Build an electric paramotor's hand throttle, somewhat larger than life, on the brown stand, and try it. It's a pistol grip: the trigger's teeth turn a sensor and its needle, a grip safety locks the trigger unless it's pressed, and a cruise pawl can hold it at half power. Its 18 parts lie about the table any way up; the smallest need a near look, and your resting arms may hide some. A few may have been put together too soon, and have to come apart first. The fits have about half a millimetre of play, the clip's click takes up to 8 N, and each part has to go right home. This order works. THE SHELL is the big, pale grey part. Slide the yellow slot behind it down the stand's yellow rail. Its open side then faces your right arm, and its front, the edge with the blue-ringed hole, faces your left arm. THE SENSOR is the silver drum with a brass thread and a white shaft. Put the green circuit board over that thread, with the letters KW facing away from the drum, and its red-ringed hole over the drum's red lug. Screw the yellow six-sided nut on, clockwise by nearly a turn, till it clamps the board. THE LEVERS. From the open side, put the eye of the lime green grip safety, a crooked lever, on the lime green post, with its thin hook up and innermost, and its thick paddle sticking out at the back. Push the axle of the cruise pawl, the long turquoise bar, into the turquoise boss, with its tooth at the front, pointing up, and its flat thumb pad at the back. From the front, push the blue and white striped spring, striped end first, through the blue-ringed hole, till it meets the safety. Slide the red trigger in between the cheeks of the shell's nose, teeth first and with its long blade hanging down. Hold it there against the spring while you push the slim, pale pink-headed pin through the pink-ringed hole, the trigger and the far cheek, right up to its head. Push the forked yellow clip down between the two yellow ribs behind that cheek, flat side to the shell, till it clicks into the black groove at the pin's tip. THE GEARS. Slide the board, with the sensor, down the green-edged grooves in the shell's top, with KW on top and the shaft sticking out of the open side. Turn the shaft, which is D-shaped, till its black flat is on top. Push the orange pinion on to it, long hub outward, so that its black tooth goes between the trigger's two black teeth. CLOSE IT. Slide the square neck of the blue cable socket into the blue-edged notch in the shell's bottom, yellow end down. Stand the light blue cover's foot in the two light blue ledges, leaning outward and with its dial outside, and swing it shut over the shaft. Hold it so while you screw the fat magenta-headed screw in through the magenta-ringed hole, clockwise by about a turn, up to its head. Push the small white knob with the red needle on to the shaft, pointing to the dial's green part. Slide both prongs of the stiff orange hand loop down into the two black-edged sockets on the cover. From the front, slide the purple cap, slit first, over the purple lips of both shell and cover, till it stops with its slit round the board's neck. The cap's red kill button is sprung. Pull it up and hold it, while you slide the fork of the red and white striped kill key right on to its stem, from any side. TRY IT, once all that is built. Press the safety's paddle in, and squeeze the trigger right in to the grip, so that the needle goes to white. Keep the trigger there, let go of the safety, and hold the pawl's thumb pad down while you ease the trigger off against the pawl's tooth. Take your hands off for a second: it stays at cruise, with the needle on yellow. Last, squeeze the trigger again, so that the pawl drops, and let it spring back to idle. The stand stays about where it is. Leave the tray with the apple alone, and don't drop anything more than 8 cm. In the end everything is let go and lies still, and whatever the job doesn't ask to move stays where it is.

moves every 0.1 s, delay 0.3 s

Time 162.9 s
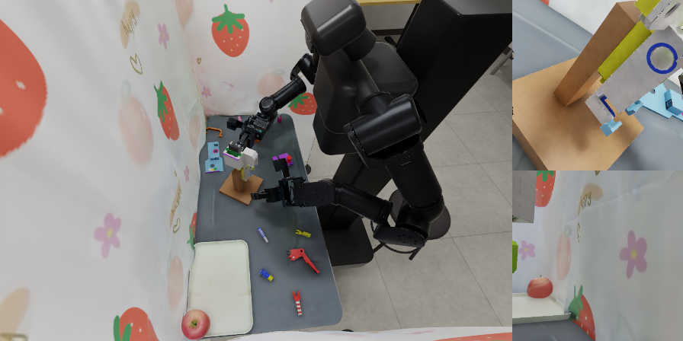C556 R481699406455499411494600501038e566661496 L503719367431567527569551551036e613655319

R501500501 L503499465499500484500
L503501465498500484500
L503502464498499484500
L499500479499500491500
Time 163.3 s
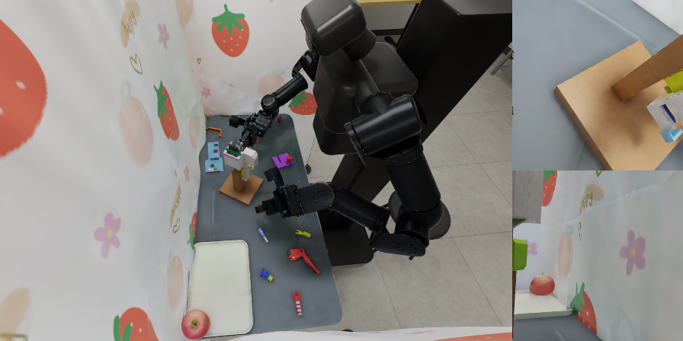C556 R482700409455499411495600502038e567659498 L507721354452584525580531551036e608654313

L499501480498500492500
L504504480499500489500
L501504478499500490500
L500502486499500495500
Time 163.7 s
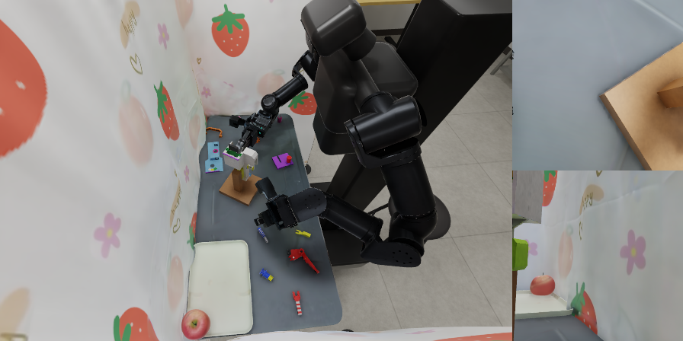C556 R482700409455499411495600502038e568659498 L509722343469592524584515551036e601654307

L499505492499499497500
L500509495499500496500
L500509496500500497500
L500507497500500498500
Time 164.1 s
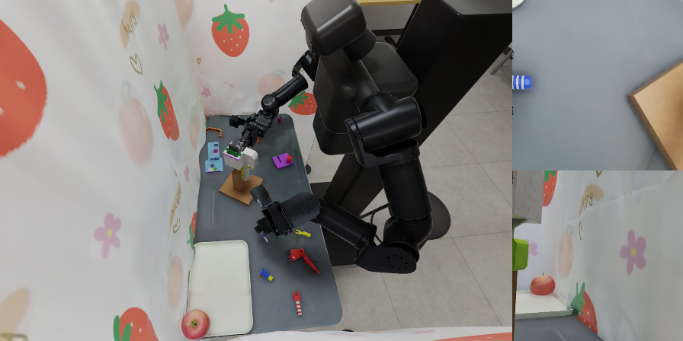C556 R482700409455499411495600502038e568659498 L510724337480595523586506551036e596654303

L500507497500500498500
L500507498500500498500
L500507498500500497500
L500505499
